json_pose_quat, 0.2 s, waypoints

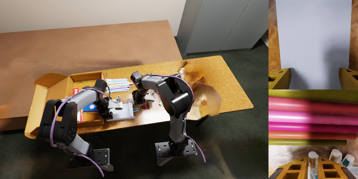R 290 -49 16, -5 25 -97, -99 -14 1, 8. L 246 105 41, -1 -31 -95, -100 1 1, 60. Camera -128 -14 854, 53 -3 -85, -10 -99 -2
{"right": {"position": [0.290, -0.049, 0.016], "rotation": [0.080, -0.748, 0.650, 0.103], "gripper": 0.008}, "left": {"position": [0.246, 0.105, 0.041], "rotation": [0.115, 0.695, -0.701, 0.110], "gripper": 0.060}}

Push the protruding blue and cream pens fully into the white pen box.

{"right": {"position": [0.287, -0.046, 0.017], "rotation": [0.079, -0.714, 0.689, 0.092], "gripper": 0.004}, "left": {"position": [0.243, 0.107, 0.038], "rotation": [0.112, 0.697, -0.700, 0.106]}}
